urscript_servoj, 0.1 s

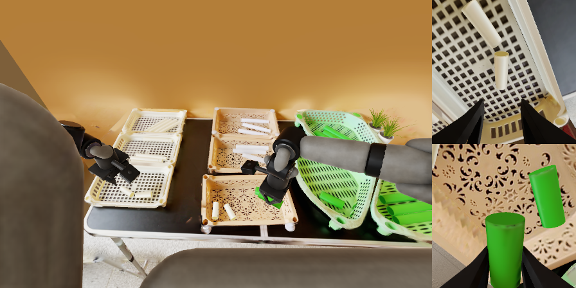R joints -40 34 -66 -97 46 73 -2, 408 -113 81, -2 1 -100, 82 -58 -2, 29. L joints -48 52 -66 -62 -28 -25 -49, 473 382 88, 0 0 -100, -87 50 0, 36. Torso joints 635. Base. Camera 64 60 677, 70 0 -72, 0 -100 0
servoj([-0.7061, 0.5908, -1.1578, -1.6861, 0.8004, 1.2719, -0.0311]) # right
rq_move(172) # right
servoj([-0.8348, 0.9151, -1.1467, -1.0746, -0.4920, -0.4398, -0.8557]) # left
rq_move(154) # left
set_torso([0.635])
set_base([0.000, 0.000, 0.0000])

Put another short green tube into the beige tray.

servoj([-0.7074, 0.5788, -1.1734, -1.6643, 0.7762, 1.2635, -0.0466]) # right
rq_move(186) # right
servoj([-0.8247, 0.9042, -1.1387, -1.0602, -0.5017, -0.4432, -0.8510]) # left
rq_move(150) # left
